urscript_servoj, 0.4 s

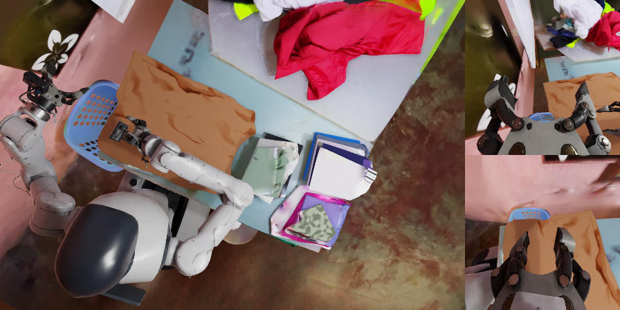R joints -23 -68 18 -111 -26 4 48, 340 169 209, 18 83 -53, 98 -21 -1, 51. L joints 78 -53 -120 -131 30 -5 -67, 455 338 379, 92 -27 -27, -28 -96 -1, 121. Camera 489 -197 1419, -10 -5 -99, 35 -94 2
servoj([-0.3958, -1.1786, 0.3062, -1.9437, -0.4600, 0.0721, 0.8314]) # right
rq_move(146) # right
servoj([1.3599, -0.9180, -2.0996, -2.2891, 0.5221, -0.0803, -1.1669]) # left
rq_move(0) # left

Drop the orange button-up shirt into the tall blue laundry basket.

servoj([-0.3734, -1.0044, 0.3879, -2.0730, -0.3787, 0.1078, 0.9155]) # right
rq_move(128) # right
servoj([1.2945, -0.8521, -1.9423, -2.2093, 0.5151, -0.0798, -1.1263]) # left
